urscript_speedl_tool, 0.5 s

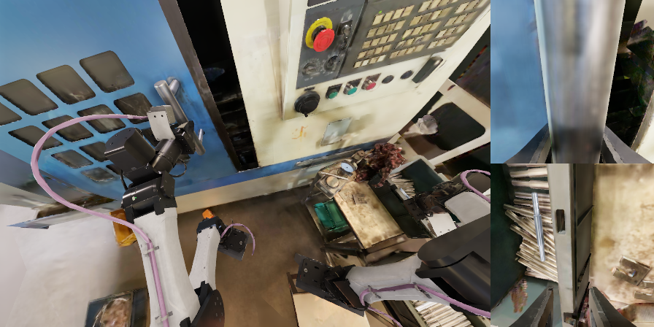R 522 698 110, 30 95 10, -90 31 -29, 25. L -235 338 303, 14 27 95, 99 -7 -12, 28. Camera 894, -15 89 43, 99 17 0

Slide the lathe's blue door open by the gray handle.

speedl(in_tool([0.000, 0.000, 0.000, 0.00, 0.00, 0.00]), a=5) # right
rq_move(183) # right
speedl(in_tool([-0.001, -0.233, -0.040, 0.12, 0.02, 0.00]), a=5) # left
rq_move(191) # left
